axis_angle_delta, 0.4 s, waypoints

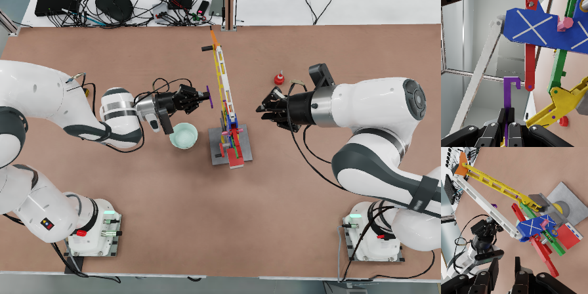R 235 -86 429, 33 61 -72, -44 -57 -69, 26. L 390 88 274, 23 -97 -1, -17 -3 -98, 8. Camera -124 9 1060, 38 3 -93, 2 -100 -3

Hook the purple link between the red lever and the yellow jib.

right gripper: 2.6
left position: 1.3 -2.7 -0.5; rotation: -0.28 0.95 -0.14 3.3; gripper: 0.0
